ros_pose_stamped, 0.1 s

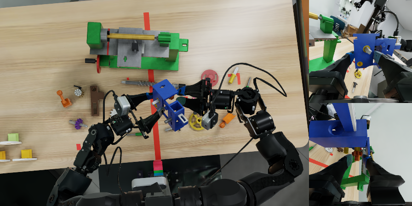R 287 -77 286, 17 98 -11, 55 0 83, 26. L 276 -19 272, 43 -90 2, -80 -37 47, 51. Camera 175 0 1470, 8 -1 -100, -9 -100 0
right_pose: {position: {x: 0.2867, y: -0.0772, z: 0.2858}, orientation: {x: -0.272, y: -0.693, z: -0.654, w: 0.135}}
right_gripper: {position: 0.0257}
left_pose: {position: {x: 0.2765, y: -0.0191, z: 0.2718}, orientation: {x: 0.665, y: -0.219, z: 0.494, w: 0.516}}
left_gripper: {position: 0.0513}

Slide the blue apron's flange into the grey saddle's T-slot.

right_pose: {position: {x: 0.2913, y: -0.0933, z: 0.2802}, orientation: {x: -0.286, y: -0.697, z: -0.647, w: 0.119}}
right_gripper: {position: 0.0271}
left_gripper: {position: 0.0109}
